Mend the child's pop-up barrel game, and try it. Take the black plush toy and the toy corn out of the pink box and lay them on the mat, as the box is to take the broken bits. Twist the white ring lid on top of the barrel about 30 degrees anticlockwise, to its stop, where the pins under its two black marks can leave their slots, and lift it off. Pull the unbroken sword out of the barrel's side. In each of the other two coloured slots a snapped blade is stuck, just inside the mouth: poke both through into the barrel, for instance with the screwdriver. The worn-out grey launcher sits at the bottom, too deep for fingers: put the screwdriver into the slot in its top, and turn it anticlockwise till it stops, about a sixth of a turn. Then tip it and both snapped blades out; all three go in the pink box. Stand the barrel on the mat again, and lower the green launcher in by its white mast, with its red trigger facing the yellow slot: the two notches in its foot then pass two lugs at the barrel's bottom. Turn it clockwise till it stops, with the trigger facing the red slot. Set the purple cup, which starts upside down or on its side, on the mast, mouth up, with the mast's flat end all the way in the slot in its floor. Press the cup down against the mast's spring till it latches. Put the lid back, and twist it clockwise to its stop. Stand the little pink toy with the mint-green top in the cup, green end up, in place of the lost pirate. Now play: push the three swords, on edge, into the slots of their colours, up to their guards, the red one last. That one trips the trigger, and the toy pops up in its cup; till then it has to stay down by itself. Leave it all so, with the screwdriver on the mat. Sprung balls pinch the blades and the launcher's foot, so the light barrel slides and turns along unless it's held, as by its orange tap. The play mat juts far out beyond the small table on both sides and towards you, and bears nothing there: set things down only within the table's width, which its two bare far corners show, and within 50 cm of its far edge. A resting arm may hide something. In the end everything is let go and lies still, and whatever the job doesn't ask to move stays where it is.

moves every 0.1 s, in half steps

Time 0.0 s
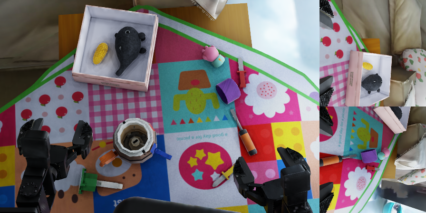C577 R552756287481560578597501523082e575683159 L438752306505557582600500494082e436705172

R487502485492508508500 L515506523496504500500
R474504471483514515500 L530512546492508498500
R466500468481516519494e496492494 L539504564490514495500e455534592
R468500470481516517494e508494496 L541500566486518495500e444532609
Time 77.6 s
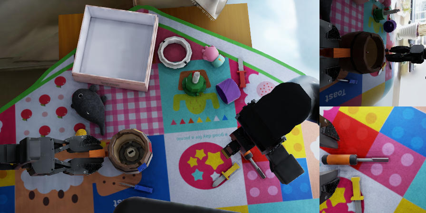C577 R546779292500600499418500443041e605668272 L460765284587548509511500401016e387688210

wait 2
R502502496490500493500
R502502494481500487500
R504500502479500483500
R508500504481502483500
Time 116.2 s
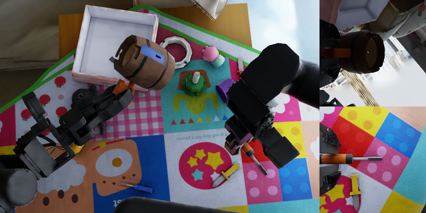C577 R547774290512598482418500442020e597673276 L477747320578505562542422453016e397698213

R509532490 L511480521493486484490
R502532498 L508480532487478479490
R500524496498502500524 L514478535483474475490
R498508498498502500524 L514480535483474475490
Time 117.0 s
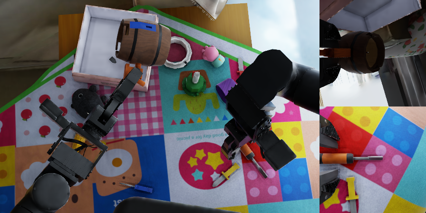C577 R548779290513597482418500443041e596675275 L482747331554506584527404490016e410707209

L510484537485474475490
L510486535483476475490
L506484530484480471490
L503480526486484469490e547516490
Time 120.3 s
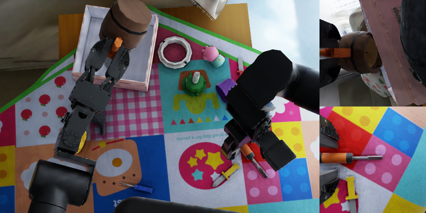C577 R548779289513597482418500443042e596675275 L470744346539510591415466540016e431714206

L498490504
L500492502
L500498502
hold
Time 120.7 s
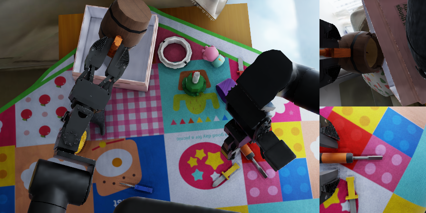C577 R548779289513597482418500443042e596675276 L470743347539509592415466540016e430714206

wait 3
R496474506 L499484490510504507490
R493450510 L497468482517508513490
R484438529502490504500 L495482474523510519490
R478440537504482506500 L496498468527512521490
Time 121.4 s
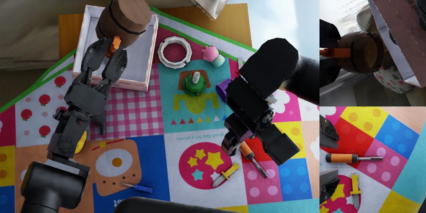C577 R546770292513597482420499440042e596672277 L469738343544499590421453538016e427713206

R483464527504488504500 L497508478515508513490
R478476533506482508500 L495506482515508513490
R470476542505470512500 L495498476525512519490
R461468554507466514495 L493502472529514524490
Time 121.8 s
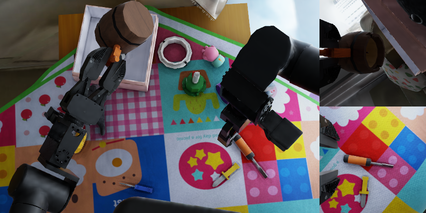C577 R542765299509599487432497427041e592669281 L469738338551491586430438535016e422712209

R461468556507468514495 L492504472529512524490
R461468552505468514494e479470525 L495502474529512524490
R459468548505468514500e485458525 L493502476529514524490
R465466550507464512500 L493500476529514522490
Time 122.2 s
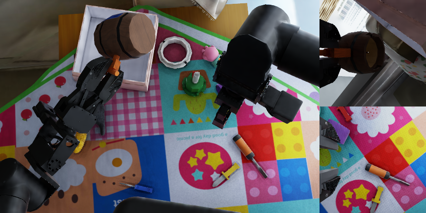C577 R535760310502600493451495413036e588663285 L469738331561482577444421525016e417710216

R463468546507464512500 L491498477529512522490
R464468542507464512500 L493500478529512524490
R464470544507464512500e497428520 L495502478531512524490
R470472544505464512494e495430516 L493500480531512524490
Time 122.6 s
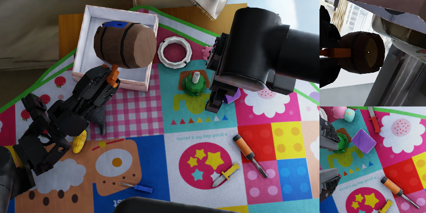C577 R527755318494600496472495404036e588655288 L468737327570476568458410512016e412707222

R475472551507464510494 L495500478529514524490
R473472547507466510493 L493500480529512524490
R471472547505466512500 L493502480531512524490
R478478539506474508500 L495500480531512522490
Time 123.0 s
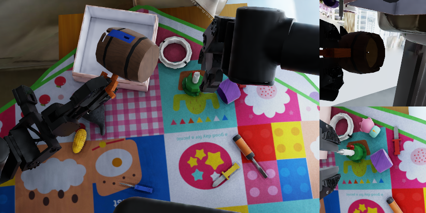C577 R521748329484599498500498400028e588645289 L468737321581475553475403493016e407704226

R486484531506482506500 L497500480531512522490
R491492516502490504500 L497500480531512522490
R500498508 L495502480531512524490
L495502482533512524490
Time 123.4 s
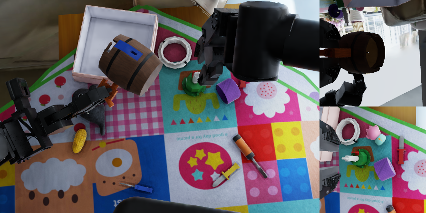C577 R519747331482598499507500400028e587644289 L468738316589479540489404474016e404701227

L495502480533512522490e492494500
L497504480531512522490e492496498
L495504482531510522490
L495506480531512522490
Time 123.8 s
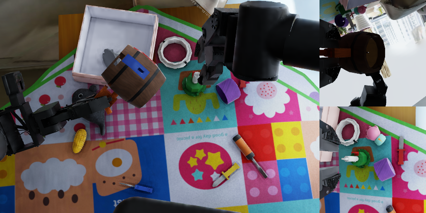C577 R519747332482598499506500400028e587644289 L468739311595487527501411454016e402699227

L497508478531514522490
L497510478533514522490
L497508480533512520490
L497510480531512520490
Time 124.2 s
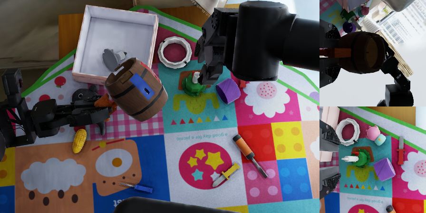C577 R519747332482598499506500400028e587644289 L468742307599497515508425435016e399698226

L497512478531512522490
L497516476531512522490
L497518476531514522490
L497520476531514522490
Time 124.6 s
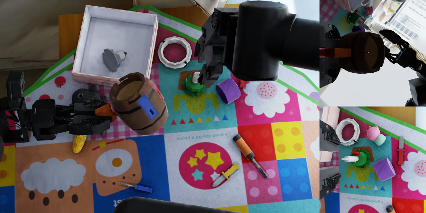C577 R519747332482598499506500400028e587644289 L467745303599511507512443419016e396696224

L497518476531514522490
L497522476531512522490
L497524476531512520490
L497526474531514520490
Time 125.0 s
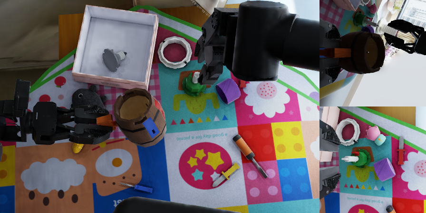C577 R519747332482598499506500400028e587644289 L467750298597525501511464407016e394694222

L497528474531514522490
L497528474531514522490
L497530474531514520490e493498478
L497532476529512518490e499502480
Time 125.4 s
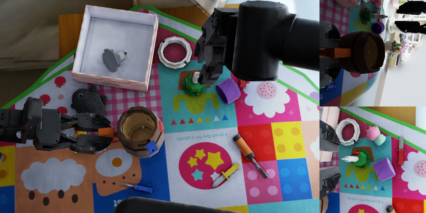C577 R519747332482598499506500400028e587644289 L466757293591541499505486401016e392693219

L497530482523508515490
L499524484517508511490
L499514490512506507490
L500512494506502502490
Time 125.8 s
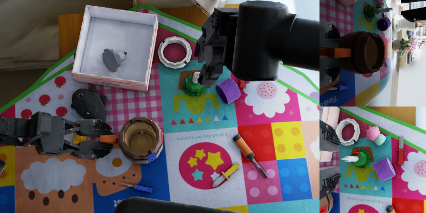C577 R519747332482598499506500400028e587644289 L466761291588547500501497400016e392693217

L498514496
L498516496502502500490
L502514496
L504512498504500500490
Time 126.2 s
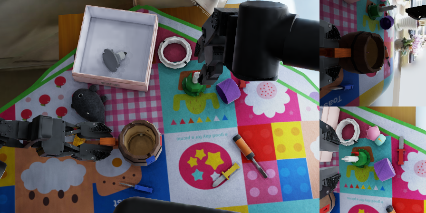C577 R519747332482598499506500400028e587644289 L466764290588548499500498400016e393694218

L502512500
L502508498
L502506496
L500504496
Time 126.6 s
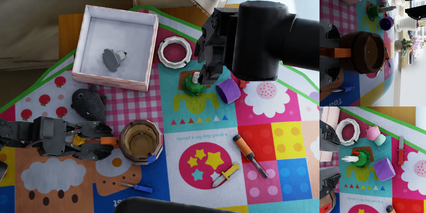C577 R519747332482598499506500400028e587644289 L466765291588548500501500400016e394695218

L500504496
L500504496
L500504496
L500504496
L500502496
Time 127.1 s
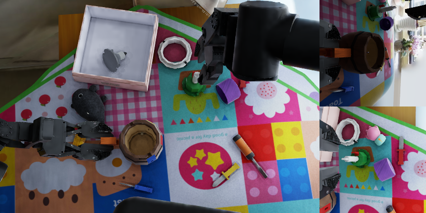C577 R519747332482598499506500400028e587644289 L466765291588548501501500400016e394695218

hold
R498516500
R494528500500502498500
R496534496500504498500
R498528494
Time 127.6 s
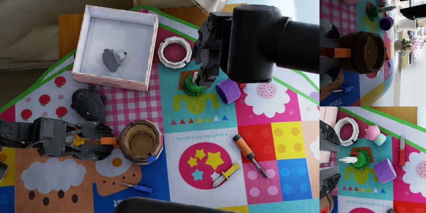C577 R518751332483599500506501400028e585646290 L466765291588548501501500400016e394695218

R498522496
R496518498
R496518498
R498518500
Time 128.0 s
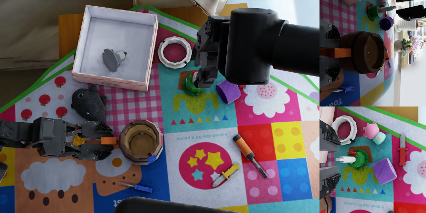C577 R518754332483599500505501400028e584648290 L466765291588548501501500400016e394695218

R498518498
R500514498
R500508498
R500504498
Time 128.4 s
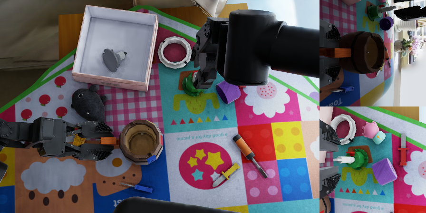C577 R517756332483599500505501400028e584649290 L466765291588548501501500400016e394695218

R500504498498502500472
R500504498498502500472
R498504498500500500481
hold
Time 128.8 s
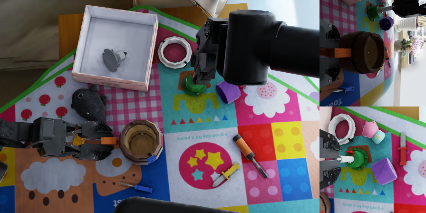C577 R518757332483599500504500400004e584649290 L466765291588548501501500400016e394695218

hold
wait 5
R498474498
R496450496500502500497
R483428487502508506497
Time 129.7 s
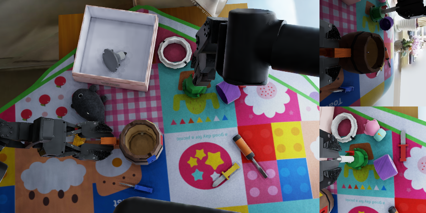C577 R517752330483599499503499400004e585647290 L466765291588548501501500400016e394695218

R471420478503512510497
R460420464503516512497
R452420457503518514497
R447426451501520514497
